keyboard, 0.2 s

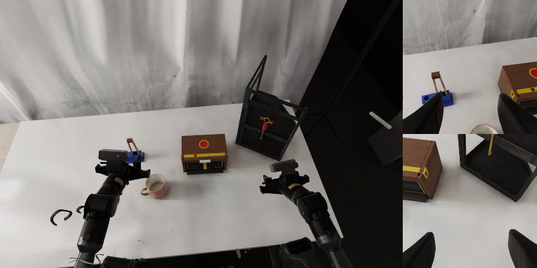R 251 813 374, -16 69 71, 97 -2 24, 71. L -242 715 395, 8 47 88, 99 3 -11, 54. Camera 1057, -1 82 57, 100 1 0

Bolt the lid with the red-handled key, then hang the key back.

L> a7 f5 s12 k1 q1 z6
